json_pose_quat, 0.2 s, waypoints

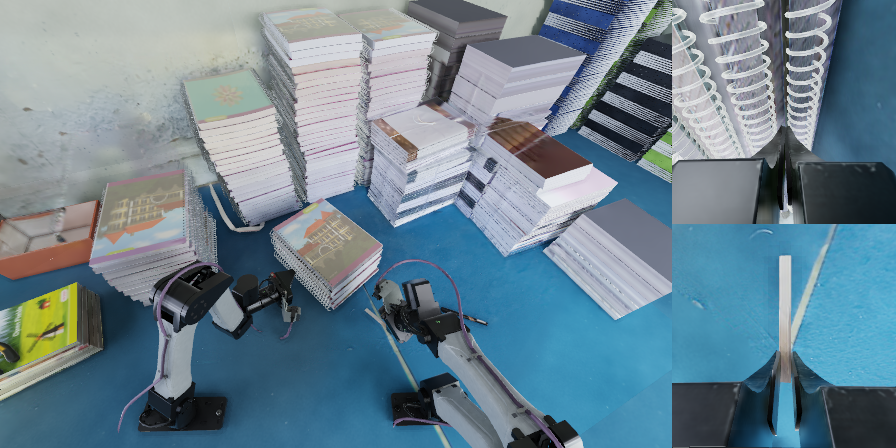R 190 -226 68, 43 38 -82, 65 -76 -2, 10. L 382 67 46, 57 -79 -23, -14 18 -97, 0. Camera -98 -56 866, 65 -2 -76, -2 -100 1
{"right": {"position": [0.190, -0.226, 0.068], "rotation": [0.112, -0.896, -0.328, -0.278], "gripper": 0.010}, "left": {"position": [0.382, 0.067, 0.046], "rotation": [0.188, -0.247, 0.744, -0.591], "gripper": 0.000}}

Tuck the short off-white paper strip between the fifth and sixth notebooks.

{"right": {"position": [0.204, -0.198, 0.091], "rotation": [0.141, -0.858, -0.314, -0.382], "gripper": 0.003}, "left": {"rotation": [0.188, -0.247, 0.744, -0.592]}}
